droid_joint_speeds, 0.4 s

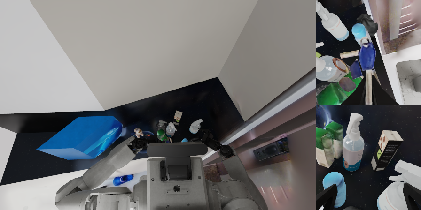R joints 40 -37 -8 128 -9 -8 35, 358 -205 186, 61 69 -40, 79 -58 21, 85. L joints -1 49 -37 -133 -3 27 47, 301 14 195, 9 -76 -64, -97 7 -22, 8. Camera 46 57 1301, 44 -1 -90, -3 -100 0

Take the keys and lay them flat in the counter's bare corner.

[-0.09, -0.34, 0.03, 0.16, 0.03, -0.01, 0.37, 0.04, 0.50, -0.22, -0.30, 0.27, -0.10, -0.38, 0.51, 1.00]
